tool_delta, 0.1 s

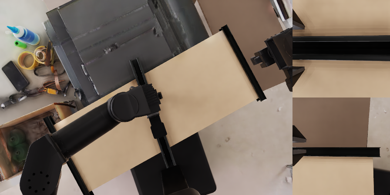R 381 805 131, 2 100 1, -88 2 -47, 13. L -9 875 -15, 0 100 0, -94 0 -33, 65. Camera 910, -2 100 -1, 100 2 0

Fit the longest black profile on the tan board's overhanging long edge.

R500500500500500500501 L500500500500500500497
